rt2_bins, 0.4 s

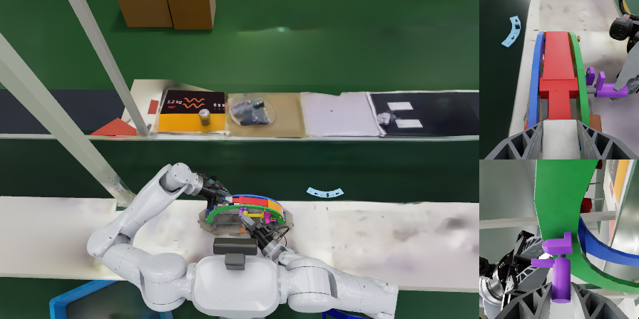R 284 -1 243, 71 70 8, 0 12 -99, 12. L 345 52 260, -1 -73 -68, -100 0 1, 26. Camera -124 -32 1317, 53 4 -85, 3 -100 -2

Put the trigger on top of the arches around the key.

0 129 128 127 128 128 128 255 128 128 128 128 128 128 254
